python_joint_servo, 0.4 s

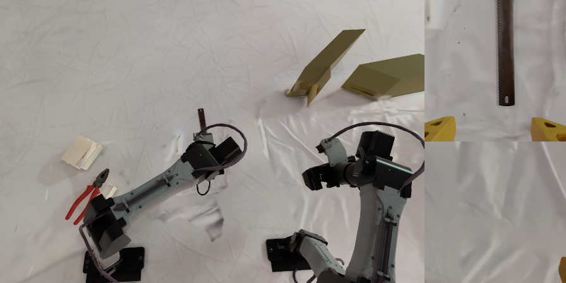R joints -25 68 70 -78 -12 -38, 215 -373 201, 31 9 -95, 25 -97 -1, 93. L joints -57 115 104 -68 -19 -59, 282 -15 137, 37 4 -93, 8 -100 -2, 50. Camera 42 -28 886, 39 -2 -92, -6 -100 0
right.servo_j([-0.443, 1.180, 1.218, -1.360, -0.212, -0.665])
right.gripper.move(0.093)
left.servo_j([-0.987, 2.012, 1.810, -1.187, -0.332, -1.026])
left.gripper.move(0.050)

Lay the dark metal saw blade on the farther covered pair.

right.gripper.move(0.094)
left.servo_j([-1.007, 2.059, 1.846, -1.183, -0.357, -1.066])
